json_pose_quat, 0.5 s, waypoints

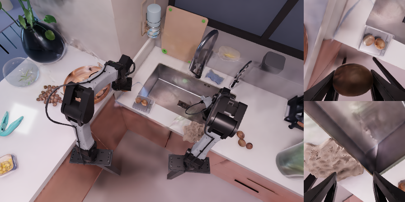R 284 -379 123, 8 0 -100, 41 -91 4, 55. L 373 125 233, 19 -1 -98, 2 -100 1, 50. Camera -141 -50 1094, 46 1 -89, 7 -100 2
{"right": {"position": [0.284, -0.379, 0.123], "rotation": [0.011, 0.977, 0.208, 0.040], "gripper": 0.055}, "left": {"position": [0.373, 0.125, 0.233], "rotation": [0.006, 0.995, 0.009, 0.097], "gripper": 0.050}}

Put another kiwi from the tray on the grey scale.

{"right": {"position": [0.259, -0.476, 0.121], "rotation": [0.001, 0.981, 0.195, 0.021], "gripper": 0.056}, "left": {"position": [0.363, 0.082, 0.157], "rotation": [0.008, 0.994, -0.062, 0.093], "gripper": 0.048}}
